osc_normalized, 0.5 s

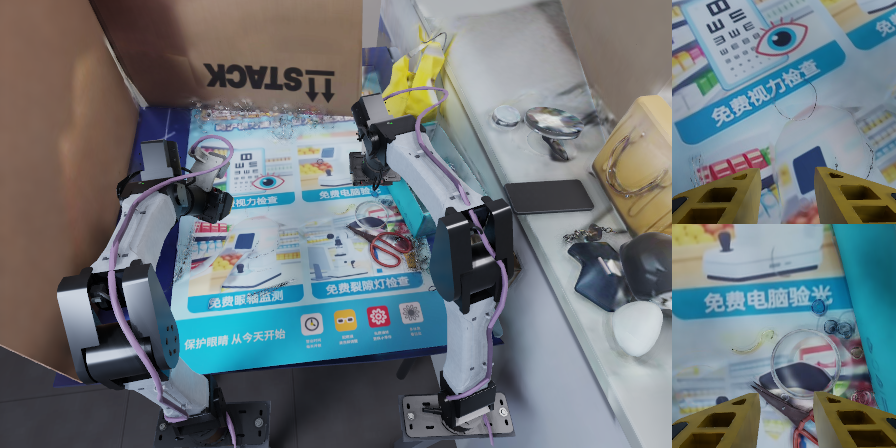R 467 -92 150, 41 5 -91, 5 -100 -3, 28. L 416 235 150, 58 -27 -77, -41 -91 2, 27. Camera -114 12 837, 56 -3 -83, -4 -100 1

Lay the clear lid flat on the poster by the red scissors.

[0.000, 0.157, -0.192, -0.005, 0.068, -0.127, 0.41, 0.009, -0.002, 0.004, 0.002, -0.018, -0.009, 0.40]
